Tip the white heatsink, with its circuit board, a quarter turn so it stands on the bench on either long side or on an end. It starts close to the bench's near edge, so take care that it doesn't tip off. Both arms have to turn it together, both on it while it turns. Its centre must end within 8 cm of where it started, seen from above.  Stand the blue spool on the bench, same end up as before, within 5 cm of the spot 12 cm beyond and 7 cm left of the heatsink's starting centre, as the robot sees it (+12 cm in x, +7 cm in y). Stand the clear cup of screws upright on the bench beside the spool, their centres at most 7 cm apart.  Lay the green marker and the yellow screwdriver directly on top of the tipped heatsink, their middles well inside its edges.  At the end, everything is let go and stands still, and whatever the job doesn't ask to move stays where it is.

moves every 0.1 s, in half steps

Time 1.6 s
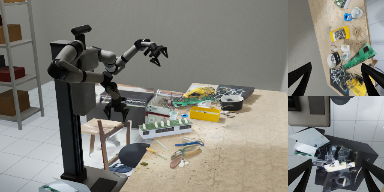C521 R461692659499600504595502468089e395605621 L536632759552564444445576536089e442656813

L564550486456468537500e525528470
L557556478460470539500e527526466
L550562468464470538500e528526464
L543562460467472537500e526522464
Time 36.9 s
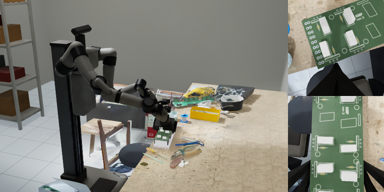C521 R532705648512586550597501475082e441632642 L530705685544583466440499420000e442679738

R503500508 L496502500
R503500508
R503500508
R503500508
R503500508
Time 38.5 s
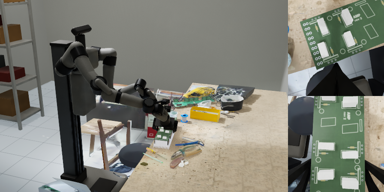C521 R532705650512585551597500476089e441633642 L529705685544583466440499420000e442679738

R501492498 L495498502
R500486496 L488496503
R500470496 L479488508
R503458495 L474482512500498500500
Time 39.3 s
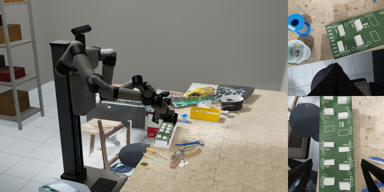C521 R532693648515584551596500472089e436628637 L531695691550582471448502414000e439677732

R493494488501508503500 L519484498496492500500
R494492490502508501500 L522490504498492499500
R496490485501508498500 L526490515500490500500
R494492484502508501500 L527486513498490499500
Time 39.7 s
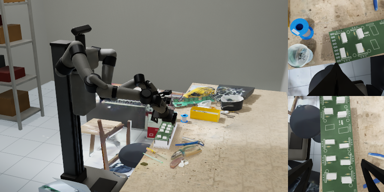C521 R531691646517584552595501468089e434627634 L534692691551581472452500412000e440675727

R495494487502510501500 L530482512499488497500e499478460
R498494490502508501500 L523486507499492497500e494480462
R496498489502508501500 L519494507498492499540
R494498489502510501500 L523500513500492500540
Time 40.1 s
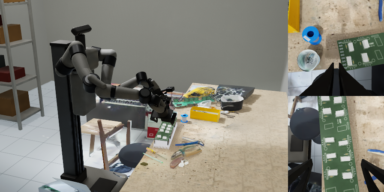C521 R530689645519583552593502463089e432627633 L539689693555580475458501409018e440671721

R493500486503510499500 L526498515500490500540
R493502486502510501500 L529492509498490499540
R493504486502512501500 L531488506496490498533
R495500487502512501500 L530490507496490498519
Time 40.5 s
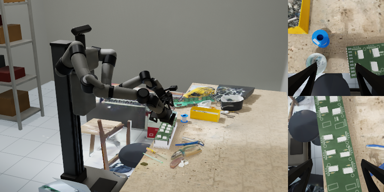C521 R529689643523582552591502458089e430626631 L544688696557579479464501407069e441668717

R493500488504512502500 L529492509496492498506e518488495
R494502489502510501500 L523492507498494499500e521494503
R493502488502510501500 L524496509501492498500
R493502488504512502500 L524504511500492500500
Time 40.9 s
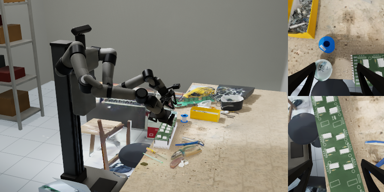C521 R528688641526581553587503451089e428626630 L549687698560578482470501405074e445665715

R492502485504514502500 L527506508498492499500e516490499
R492504483502514501500 L530502507497492496500e521492503
R492502483503512499500 L531498510499492497500
R492502483504512500500 L529504514501492498500
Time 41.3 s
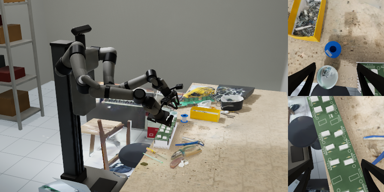C521 R527689639531579553583505444089e425626628 L555688701562577486476501403074e447663715

R495502487502510501500 L519500502
R493500481504516502500 L516500499496496498500e516500512
R491496476506524501500 L520508505e518504517
R488498468506526501500 L518516513502496501500
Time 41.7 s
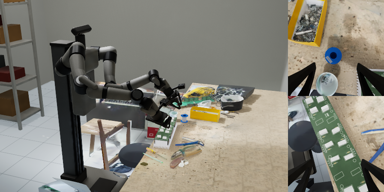C521 R526688637535578552577507437089e422626627 L558687700563576485478499402074e450662715

R486502465506526501460 L509512509
R487500467506528501460 L504504500
R488500470506526501460 L504498495e509510518
R487502467506526501460 L504498497e511512523
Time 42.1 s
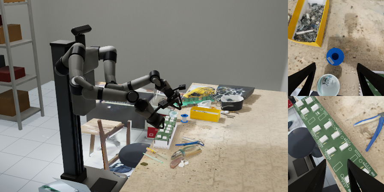C521 R523688631545575548563512423030e417627624 L560689701563576486479499402074e451662717

R487502467508526502462 L500502504
R486502469508524502478 L499504506
R486502469506526501500
R486504469506528501500
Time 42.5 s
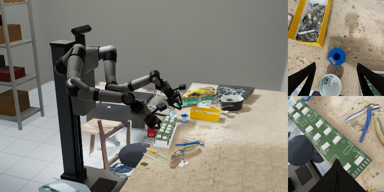C521 R521688626552573545550516415000e413627622 L560689702564576487480501402074e452663718

R485506471506524501500 Le508510517
R486506469506524501500 Le509510519
R486504469506526501500 L502500505
R485504471505526503500e478518496
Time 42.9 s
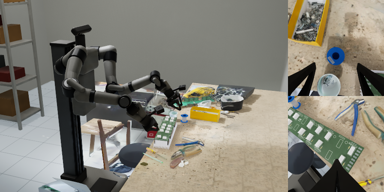C521 R519689620561570537533521408000e408629621 L559690702563577486479500402074e452664720

R487506472505524503500e481518498
R486510478506520501500
R486510478505518503500
R491506478504516502500
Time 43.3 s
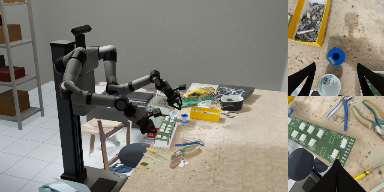C521 R517691617565569532520525405000e405632620 L560689702563576487479500402074e453664720

R494500484502512501500 Le506508516
R493500486502508501500 Le506508516
R493504486502508501500 L500500504
R493504481502510501500
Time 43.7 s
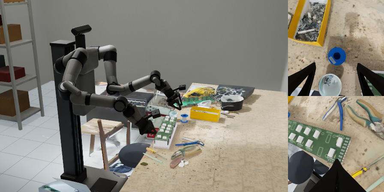C521 R516691615567569529514527405000e404632620 L560689702563577487480500402074e453665722

R492506483502508501500 L498498495
R493504486502508501500
R494502484500508500500
R494502484500508500500
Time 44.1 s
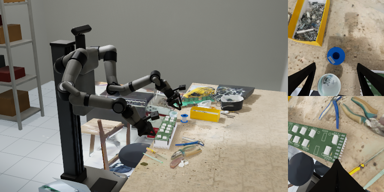C521 R515692613567569527509529405000e403633620 L559690702563577487480500402074e453665722

R495502487500506500500
R498500490501506498500
R499500488 Le506504511
R497502488 Le505504513
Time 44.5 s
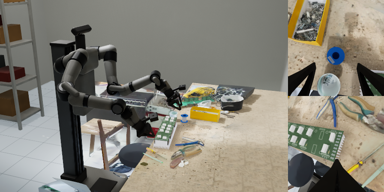C521 R514693612568569526506530405000e402633620 L559689702563577486480499402074e454665723

R498502486500504500500
R498500486
R496502485501504498500
R497502488
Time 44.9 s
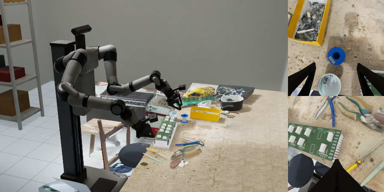C521 R513694610568569525505530405000e402633620 L559689702563577487480500402074e454666724

R498502490
R502496492
R503494495
R503494493
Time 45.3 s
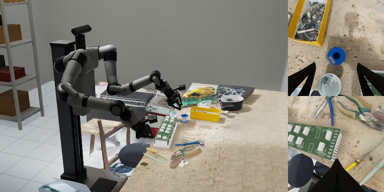C521 R513694610568569525505530405000e402634620 L559689702563577487480500402074e454666724

R503494495
R503496495
hold
hold
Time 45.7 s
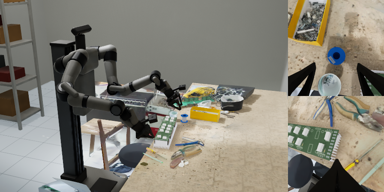C521 R513694609569568525504530405000e402633620 L559689702563577487480500402074e454666724

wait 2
L504506500500504500496
L510512498500506500500
L519526493500514500500
L526538492497518501500
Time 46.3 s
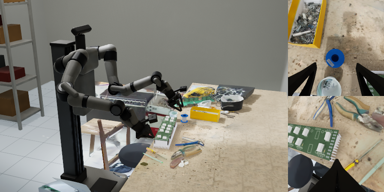C521 R513694609569568525504530405000e402633620 L561691701562577484475500403070e456666726

L519526502500512500500
L513520500501508498500
L512522493498508499500
L511528492498510499500
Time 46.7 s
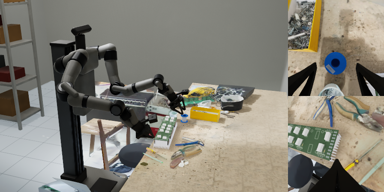C521 R513694609569568525504530405000e402633620 L564696701561577480468500405070e458666729

L509524500500506500500
L507520499
L504514495
L503512495
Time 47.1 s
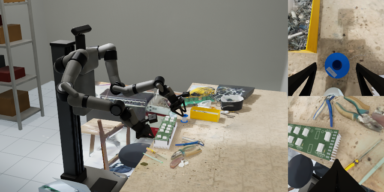C521 R513694609569568525504530405000e402633620 L565700701560577479466501406070e458667731

L503514495498504499500
L504516497
L501514498
L501514498
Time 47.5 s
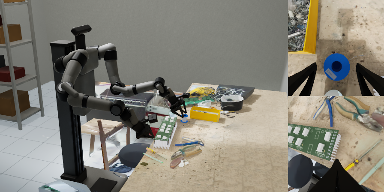C521 R513694609569568525504530405000e402633620 L565702701560577478465501406070e458667731

L501510498497500501461
L498508499497500501461
L499506497498500499475
L499506497498502499487
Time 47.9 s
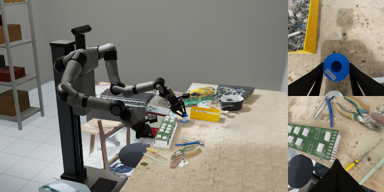C521 R513694609569568525504530405000e402633620 L566703701560577478465501406045e458667731

L500506496500502500487
L497504496499502502487
L499504497
L499504497
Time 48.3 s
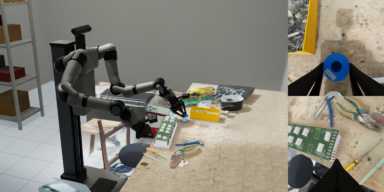C521 R513694609569568525504530405000e402633620 L566703701560577478465500406045e458667731

hold
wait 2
L499494497
L500484496
L504464482499510497490
